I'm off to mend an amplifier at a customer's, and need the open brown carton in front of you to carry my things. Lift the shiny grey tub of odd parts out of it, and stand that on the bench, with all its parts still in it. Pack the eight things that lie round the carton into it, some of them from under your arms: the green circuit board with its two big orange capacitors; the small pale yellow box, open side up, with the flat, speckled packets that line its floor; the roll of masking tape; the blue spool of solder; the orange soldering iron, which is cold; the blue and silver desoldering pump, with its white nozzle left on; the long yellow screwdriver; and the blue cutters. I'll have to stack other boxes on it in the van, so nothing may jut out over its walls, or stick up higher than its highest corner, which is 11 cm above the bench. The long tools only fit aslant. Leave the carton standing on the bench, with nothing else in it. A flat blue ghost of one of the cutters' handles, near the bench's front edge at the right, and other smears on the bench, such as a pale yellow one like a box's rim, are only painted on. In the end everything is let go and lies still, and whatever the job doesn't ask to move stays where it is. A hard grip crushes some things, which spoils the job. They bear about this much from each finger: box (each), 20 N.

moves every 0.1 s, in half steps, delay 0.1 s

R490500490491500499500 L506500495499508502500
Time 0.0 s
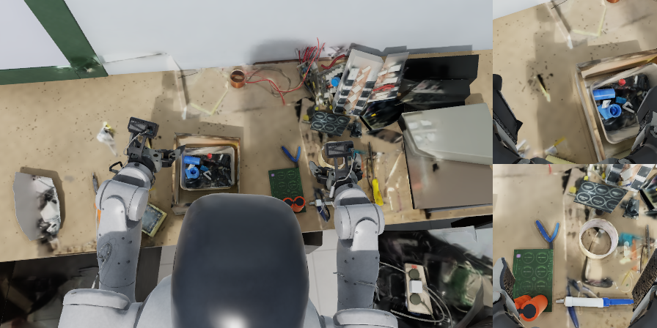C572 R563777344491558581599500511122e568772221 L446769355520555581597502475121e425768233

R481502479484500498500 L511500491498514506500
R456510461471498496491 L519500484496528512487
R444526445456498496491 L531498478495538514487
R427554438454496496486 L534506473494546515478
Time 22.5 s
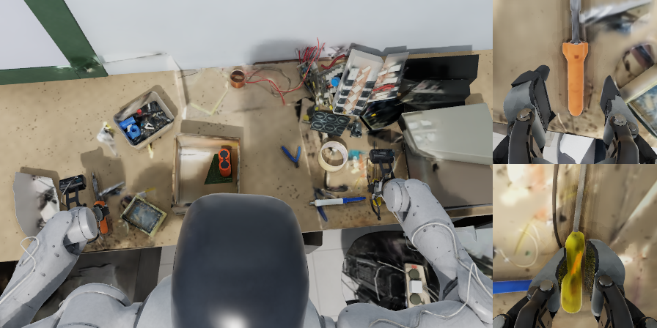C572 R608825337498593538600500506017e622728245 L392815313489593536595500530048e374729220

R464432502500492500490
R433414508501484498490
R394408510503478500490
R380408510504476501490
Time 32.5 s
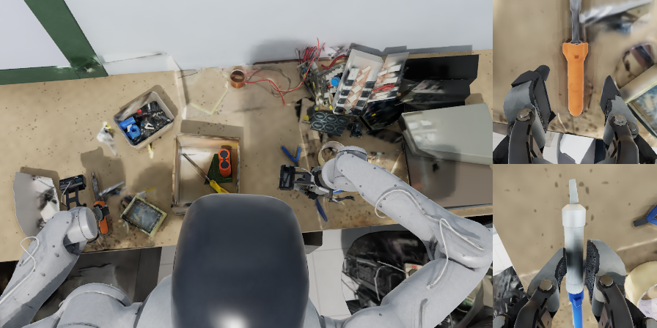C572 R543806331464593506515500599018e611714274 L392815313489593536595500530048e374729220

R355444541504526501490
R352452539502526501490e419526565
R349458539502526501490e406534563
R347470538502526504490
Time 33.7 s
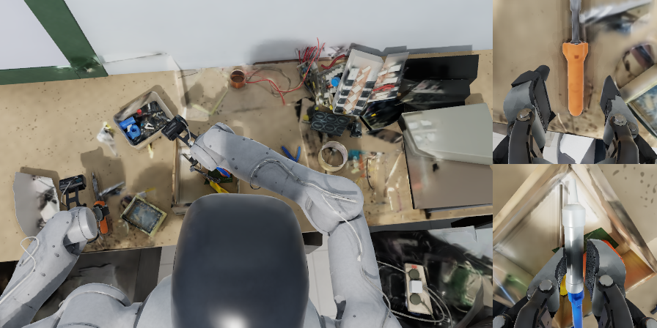C572 R467794353475593527566496575018e551723297 L392815313489593536595500530048e374729220

R484494501
R496496499
R497496500
R497496500
R497496500
R497496500
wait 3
R502520501
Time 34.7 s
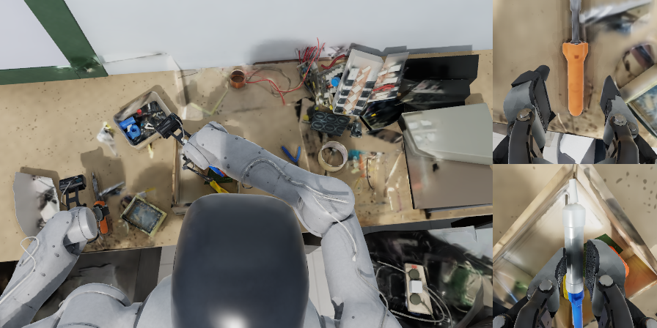C572 R464793354474593527567497574018e547723297 L392815313489593536595500530048e374729220

R503540502500498500490
R507576500
R504596498
R505602494
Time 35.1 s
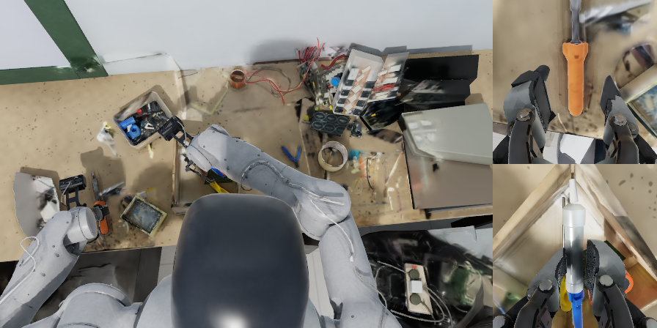C572 R464802355473592528567497574018e545727295 L392815313489593536595500530048e374729220

R503596492
R502572494
R502552494
R500524497501498498514
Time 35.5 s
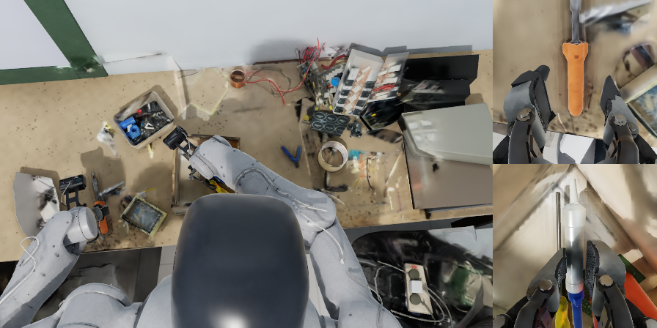C572 R465818355474593527567497574018e540733291 L392815313489593536595500530048e374729220

R502510497501500498513
R501502498500500500511
R501504498
R503504500
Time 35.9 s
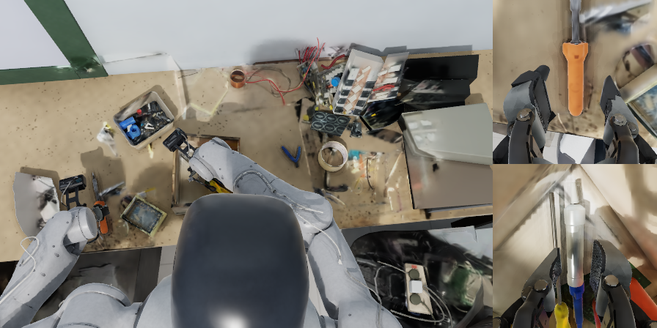C572 R464820354474592528566497575029e538734291 L392815313489593536595500530048e374729220

R503504500
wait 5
R500480500
R500460500
R506418505
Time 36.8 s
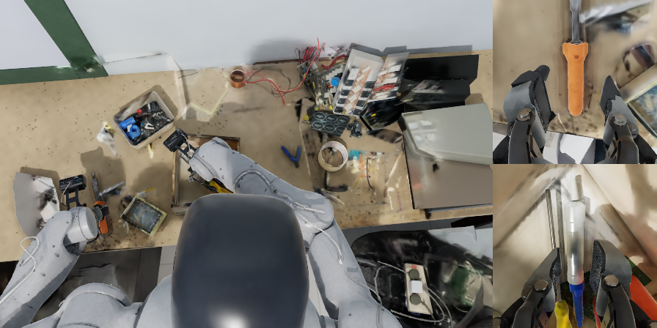C572 R465818354474593527567497575029e540733291 L392815313489593536595500530048e374729220

R515390506
R562398513506508505500
R609422517510514507500
R649460518508518506500e654510488
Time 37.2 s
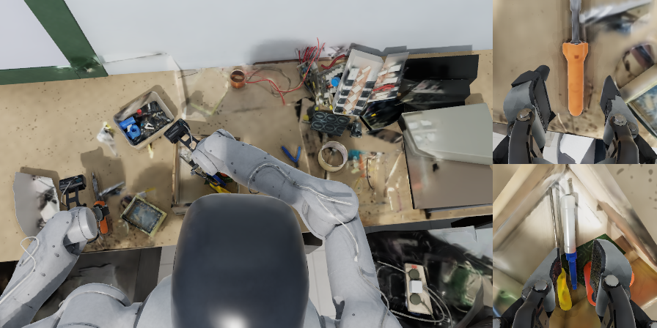C572 R471801354473592530569497572029e554728295 L392815313489593536595500530048e374729220

R654474519508518506500e645520469
R654494512505518506500
R657504512505518506500
R657512514507518507500
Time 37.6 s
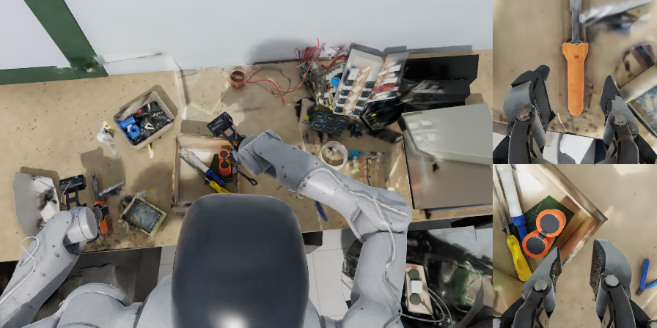C572 R500796357473589538577496564029e581730290 L392815313489593536595500530048e374729220

R657516512507518507500
R655520510506518505500e591514425
R657522512506518505500e578514423
R653526509505518506500
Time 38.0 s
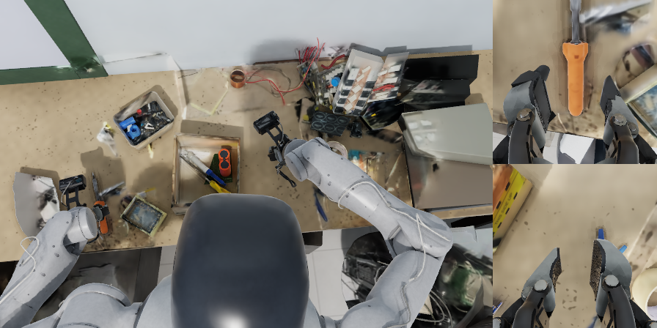C572 R529799360474585546584497555029e601731277 L392815313489593536595500530048e374729220

R656528509505518506500
R657528512506520505500
R659528511506520505500
R645526508505516503505
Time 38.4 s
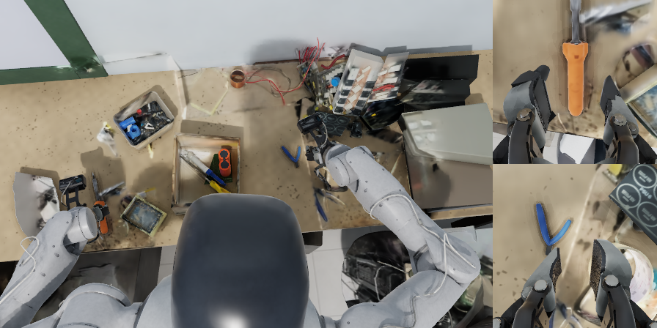C572 R557804363475581553589499545029e612731265 L392815313489593536595500530048e374729220

R635522508503516502505e522504459
R597514506503512502500e511508471
R568512505503510502500
R532508501
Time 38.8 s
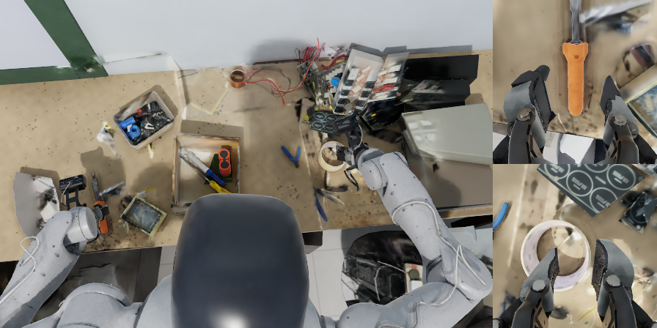C572 R579808364477579557593500537034e616731258 L392815313489593536595500530048e374729220

R514502500
hold
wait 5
R500510500
R503522500
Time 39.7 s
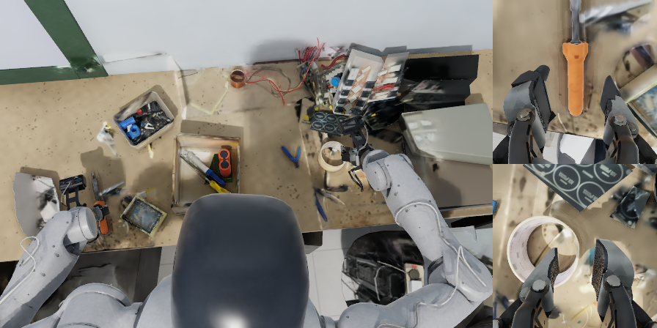C572 R582808364478579558593500536034e616731257 L392815313489593536595500530048e374729220

R501542498
R500554497
R495548497
R495536497
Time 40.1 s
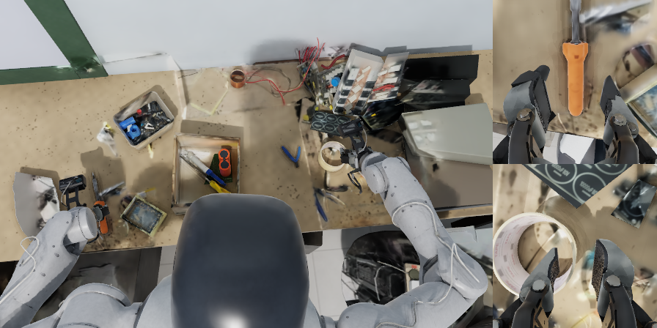C572 R583815365478578558594500535034e614733258 L392815313489593536595500530048e374729220

R496518499500498500467
R497508498498498499467
R498502499498500499479
hold
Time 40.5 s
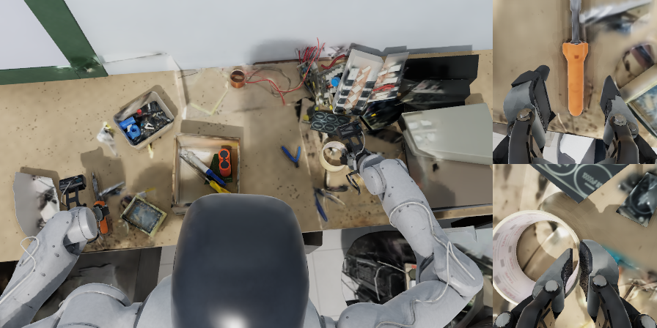C572 R583818364478579558593500536006e613734259 L392815313489593536595500530048e374729220

hold
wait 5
R498484499
R498464499
R469442495502494501496
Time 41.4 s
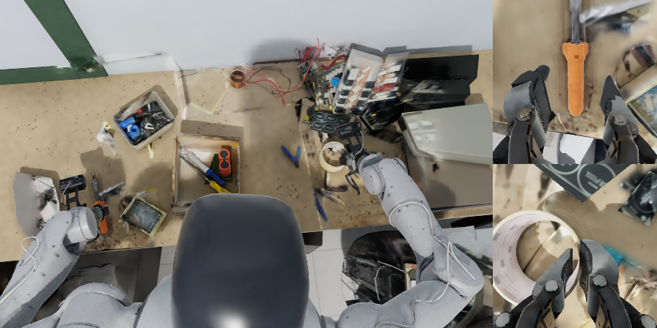C572 R582817364478580557593500536006e614734259 L392815313489593536595500530048e374729220

R440430491502490501496
R400430482503482502496
R382432479504478501496
R373436475502478501496
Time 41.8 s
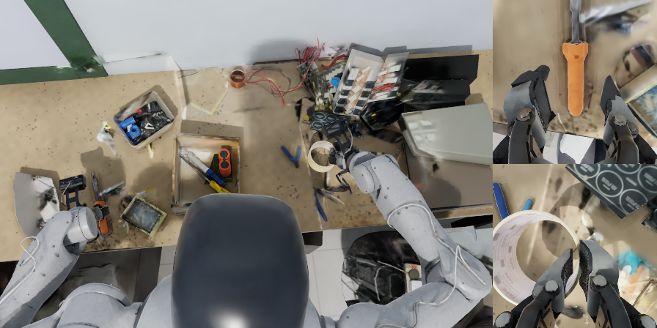C572 R568806360473579554590500544006e615731258 L392815313489593536595500530048e374729220

R370440476502478501496e483514517
R365442475503476502496e475522524
R363446475502476504496
R362454472502476501496
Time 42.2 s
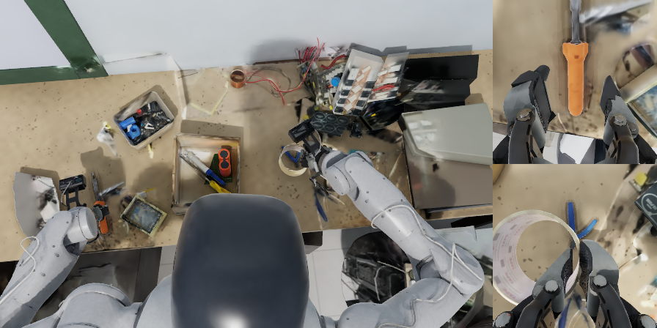C572 R543796355465580550582500557006e612733262 L392815313489593536595500530048e374729220

R361456474502478501496
R356464471502478501496
R355468472503478502496
R355478469500476503496e425534547
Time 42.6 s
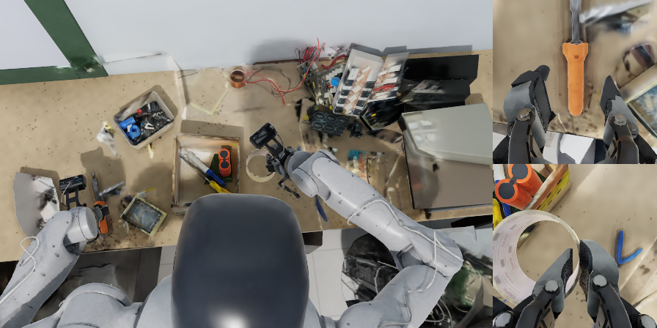C572 R516789349459580544573499569006e603737271 L392815313489593536595500530048e374729220

R355484469500478503496e414536544
R355490469500480503496
R354494467500480503496
R368496472502482501496
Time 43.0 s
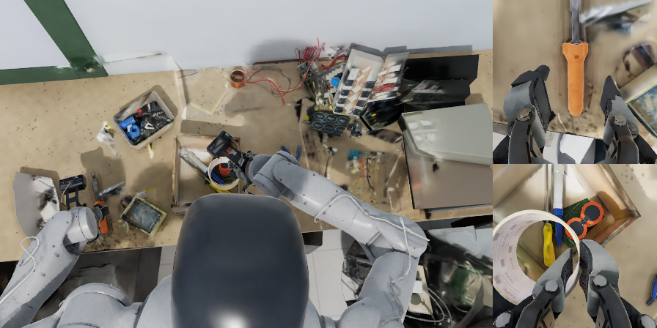C572 R488787342452579538562500579006e587742280 L392815313489593536595500530048e374729220

R381496476500482500496
R416496484500488500496e432512515
R443494491502492501496e452512505
R474498496
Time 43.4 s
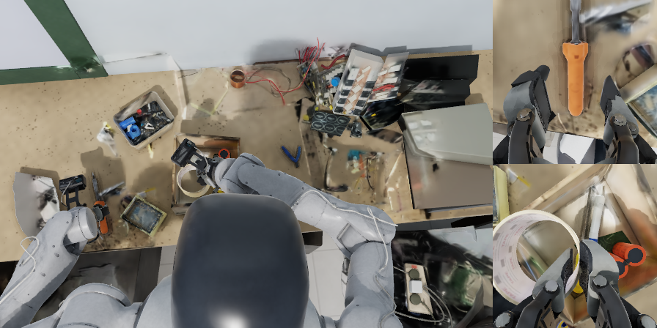C572 R468787338449579533553499585006e573743285 L392815313489593536595500530048e374729220

R492498501
R501500506
R501498506
R502498504
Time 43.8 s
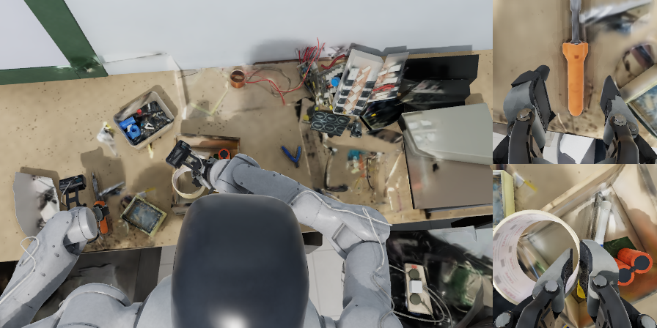C572 R466787337448579532552499586006e570744285 L392815313489593536595500530048e374729220

R502498504
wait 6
R498516503500502500496
R498530506500504500496
R499558502
R497574498
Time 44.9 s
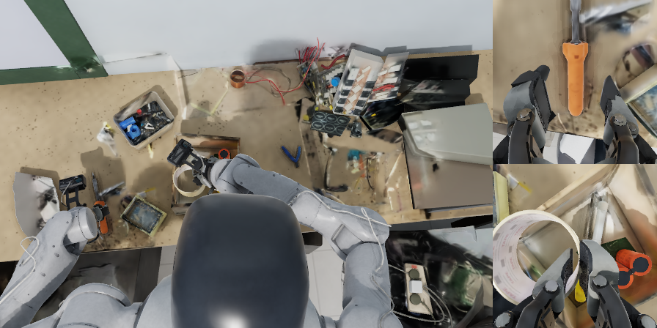C572 R466790339448578534554499584006e570745284 L392815313489593536595500530048e374729220

R499588494
R497588493
R499580492
R499572492
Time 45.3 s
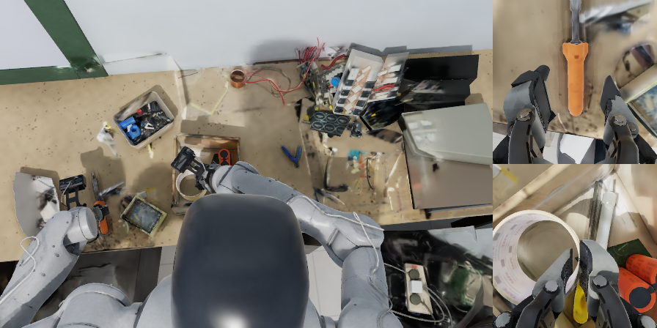C572 R466806339448578534554499584006e568750281 L392815313489593536595500530048e374729220

R496550495e484520484
R498536496e486516485
R495514497497500500520
R497504498497500500520
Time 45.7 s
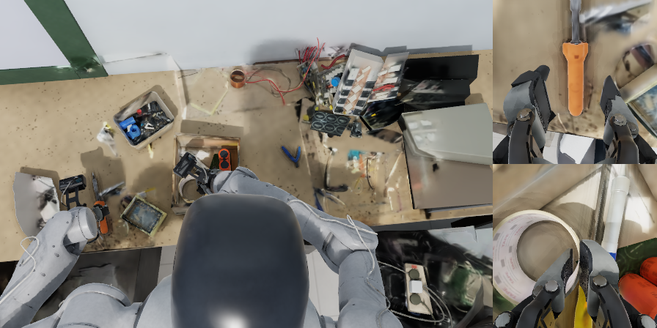C572 R466815339449579533553499584007e566753279 L392815313489593536595500530048e374729220

R497498498499500502516
hold
hold
hold
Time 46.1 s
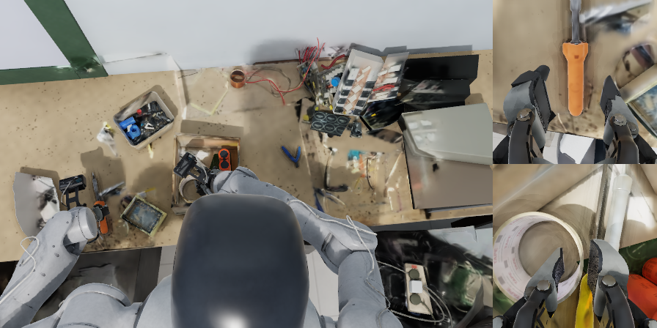C572 R466815339448579533554500584024e566753278 L392815313489593536595500530048e374729221

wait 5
R511488495498504499500 L499512502494500498500
R524476490498506499500 L498524506488500496500
R544452483496512499506 L497538508491500499500
R565436475493516500506 L497546508496502499500
R585426467492522501510 L502542501
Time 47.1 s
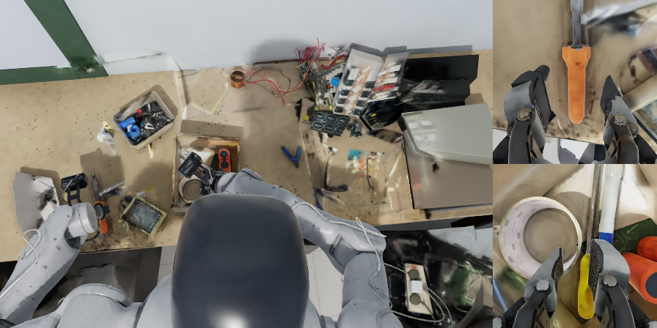C572 R472809336451581534559502581027e572753277 L391820314490595530596500530048e374731224

R603428463490526500507 L499530502
R617448454491528499512 L502514501500500500460
R625466452491528499509e591498435 L500506500500500500460
R630492446488528499513e590498419 L499500502500500500464
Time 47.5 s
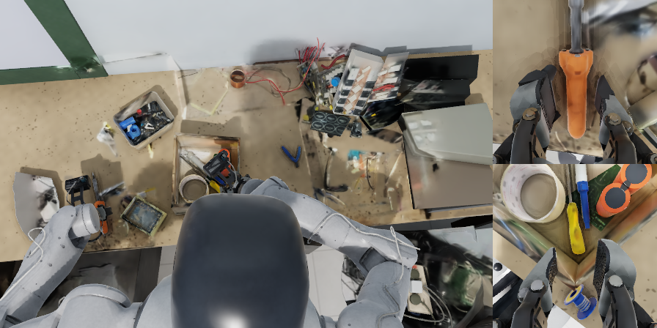C572 R492796327458583537573507568039e589750270 L391825314491595529596500529028e375734226

R631504448488530499509 L500500500500500500482
R632516447487530498514 L500500500500500500482
R633518448487530498510 L500500500500500500482
R621518451488526496512
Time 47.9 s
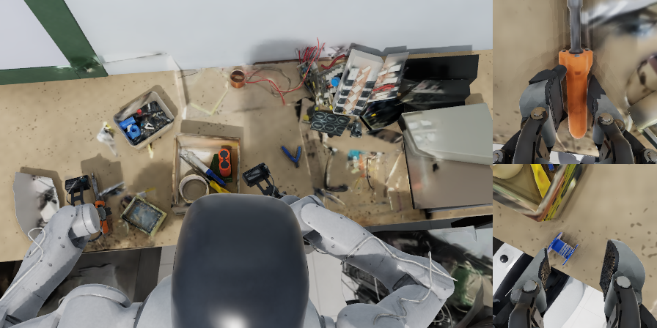C572 R517797317465586537585513551055e606747254 L391825314491595529596500529019e375734226

R609516458491524496507
R578510470494518498506e538468441
R555508478495512497500e523478458
R525506489
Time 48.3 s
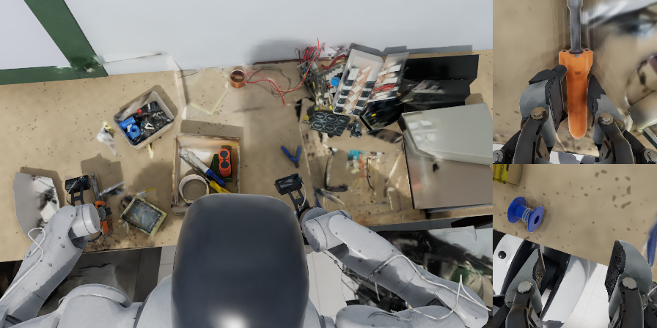C572 R535799310472589537592514537065e616740241 L391825314491595529596500529019e375734226

R510502497
hold
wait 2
L500480500
L500460500
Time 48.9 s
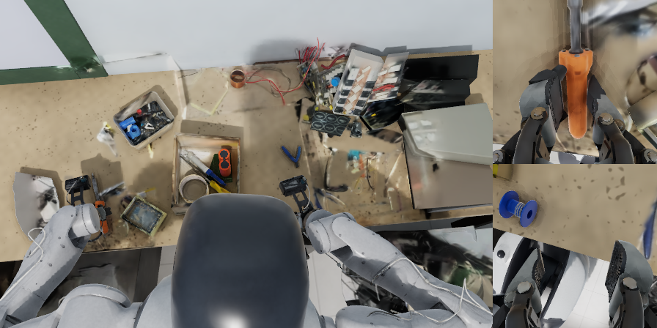C572 R537799309473589536593514535065e617739239 L391825314491595529596500529019e375733225

L501418506
L504388505502504501490
L529388521502528501490
L555406530502548501490
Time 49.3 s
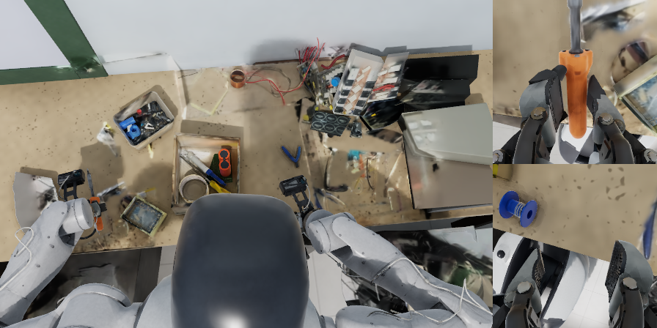C572 R537799309473589536593514535065e617739239 L393809315492595529597500526019e371726226

L564440534502558501490e483470537
L564468534502562501490e489480546
L561484532502560501490
L557486531502560501490
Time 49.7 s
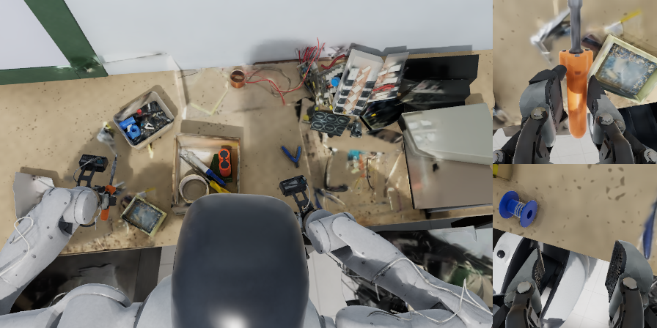C572 R537799309473589536593514535065e617739239 L406798320505595530599500484019e368719233

L555488532502560501490
L553488533502560501490
L551486532500560500490
L551486532501560498490
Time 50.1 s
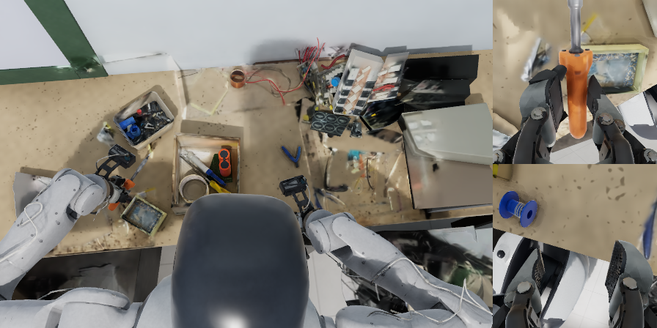C572 R537799309473589536593514535065e617739239 L417797325517595524582500443019e368720243

L553488533503558500490
L552488530503558500490
L554488531501560498490
L553488533503560500490
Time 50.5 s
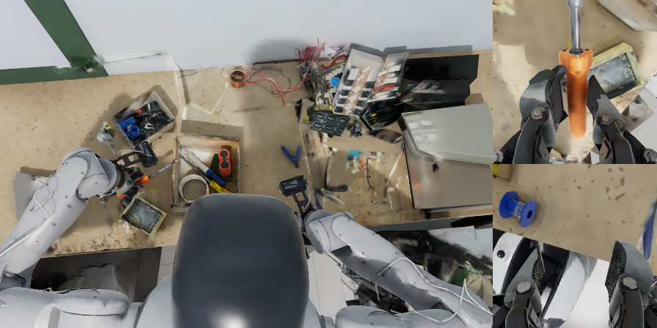C572 R537799309473589536593514535065e617739239 L428795330527595514549499413019e373729252

L555486532503560500490
L557486531501560498490e530496575
L557488534501558498490e515448592
L553488533502560501490
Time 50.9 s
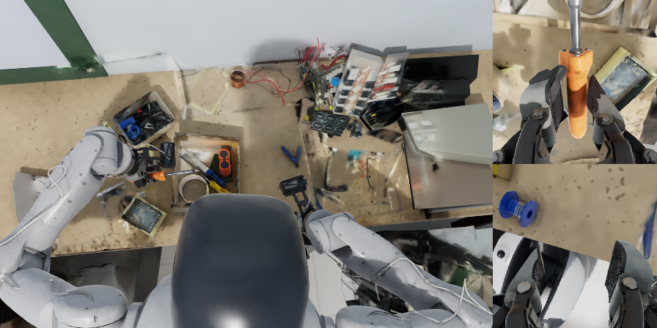C572 R537799309473589536593514535065e617739239 L439793335532595502507499400019e380730266

L550488533502560504490
L547490534501570506490e578266652
L550490543501582508490e632264659
L543486553503592512490e671284652
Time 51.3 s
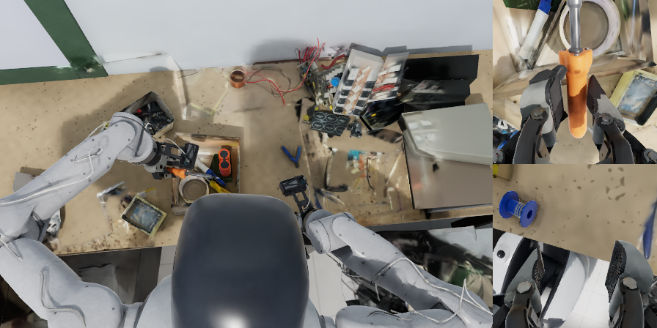C572 R537799309473589536593514535065e617739239 L455793338536593493478501402019e385713284

L530488568506592516490e690328634
L524490579508588520490e700378609
L515500572505568521490e677420580
L514508559504544518490e648458554
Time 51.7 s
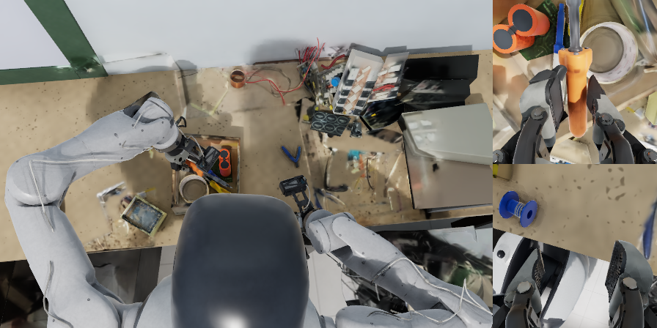C572 R537799309473589536593514535065e617739239 L467795343532593482444503417019e404696301

L505506541505522513490e591480528
L497504518503506507490
L495502504
hold
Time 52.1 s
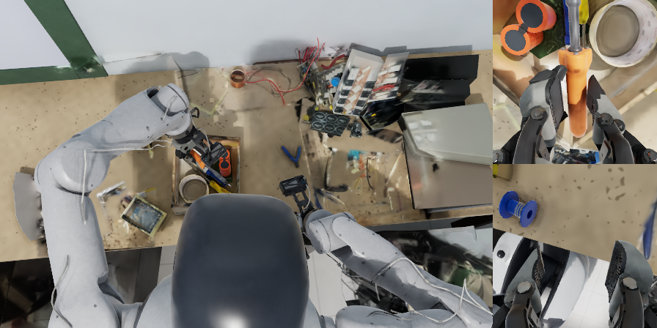C572 R537799309473589536593514535065e617739239 L468796349523595479432501426019e420691307

hold
hold
L502516501
L504532505
L503558502
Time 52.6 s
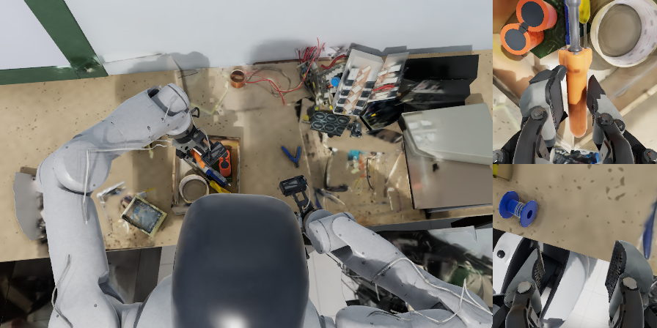C572 R537799309473589536593514535065e617739239 L469798350523595479432501426019e421693308

L500576500e540542506
L498578496e543544506
L495572497
L498552499
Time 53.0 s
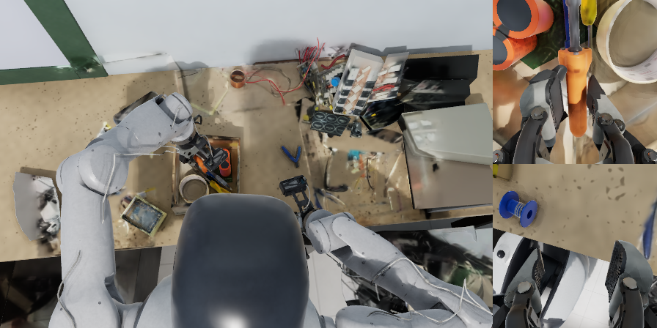C572 R537799309473589536593514535065e617739239 L469811350523595479432501426019e427701309

L500536497
L499516502500500500514
L499506502500500500511
L502500501500500500509
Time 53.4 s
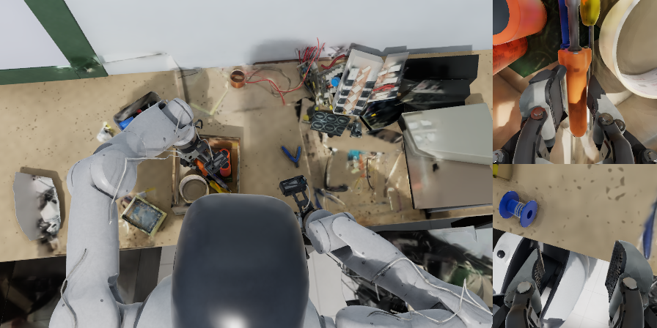C572 R537799309473589536593514535065e617739239 L469818350523595479432500426024e430706308

hold
hold
hold
hold
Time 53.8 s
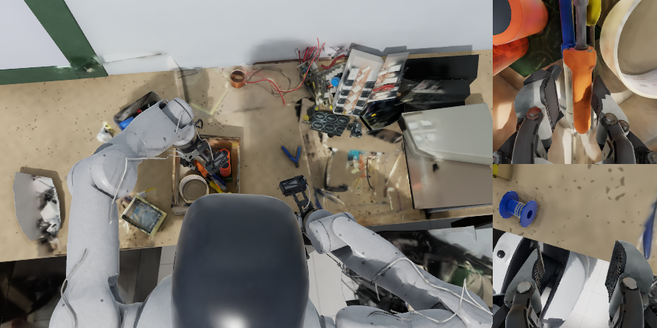C572 R537799309473589536593514535065e617739239 L469818350523595479432500426029e430706308

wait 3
L500482500
L500464500
L496428502
L497404500
L469406475503494500514
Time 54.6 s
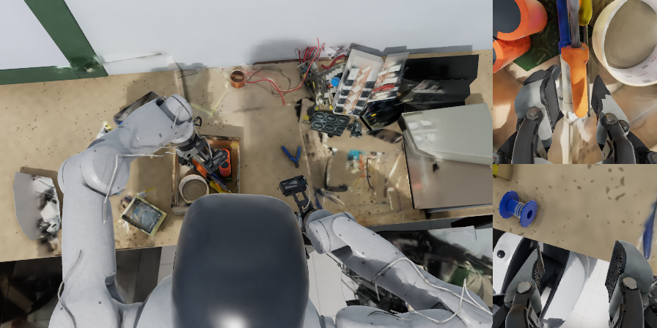C572 R537799309473589536593514535065e617739239 L468809349522595478432499426029e426698308

L438420446504490501514e421388470
R483506500499506502500 L412448420502488501526e411400456
R468512499499514502500 L399468415502486504519
R431522497498526503500 L396490408502484504529
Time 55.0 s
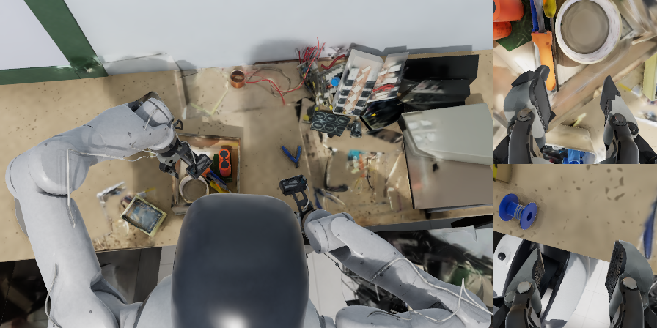C572 R536800309474589537594514532065e615742240 L455796338523596482438501422053e411681302

R405530498497536505500 L402498407500486503520
R386532494494538508500e362628497 L408522409499488502529
R387530496495538506500e316642441 L412546417502488501520
R407528490493534510500e334610430 L430566433500490503522
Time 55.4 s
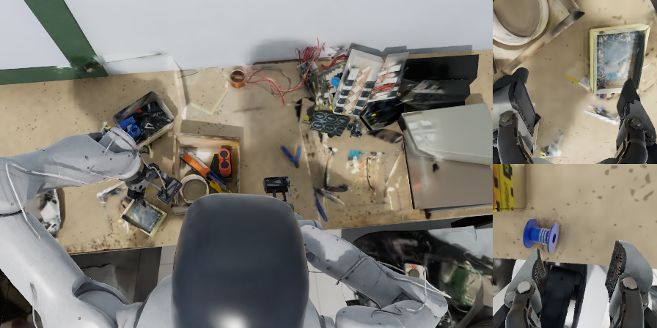C572 R522805311484589543599513509065e599757243 L436799321523596486445501416087e393676291

R421524483490526510500e368568444 L447574447499494502513
R455514487493512507500 L467560464497498500512
R482504494498504503500 L474544471497496500506
Re480508480 L490520490
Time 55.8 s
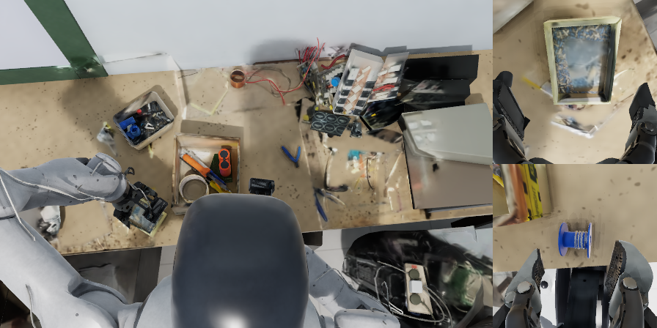C572 R510808310487590542598517494065e578770235 L426811312522597487448500414107e388681288

Re481506482 L495506494
R496502495
hold
hold
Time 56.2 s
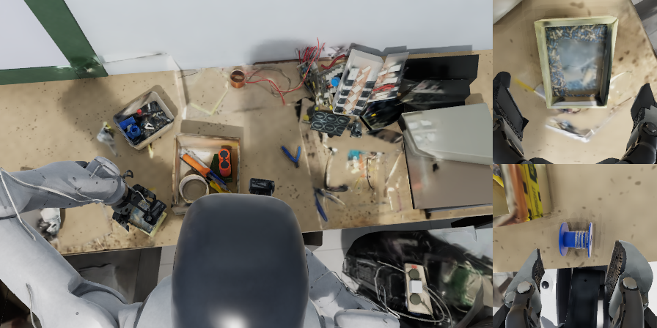C572 R510808309487590542598518494065e576771233 L425813311522597487449500414109e387683288

hold
hold
hold
hold
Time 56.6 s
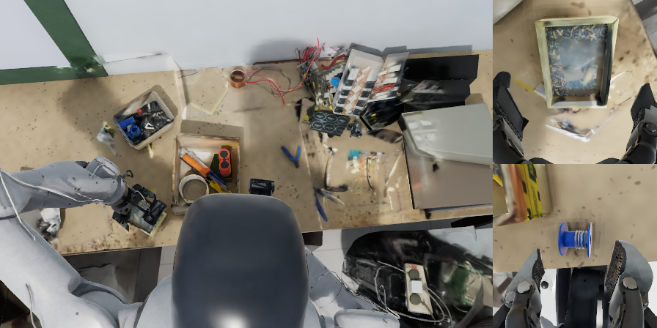C572 R510808309487590542598517494065e576771232 L425813311522597487449500414109e387683288

hold
R497512500
R493524500
R490540497497498500500e461510462
R488548499e449510451
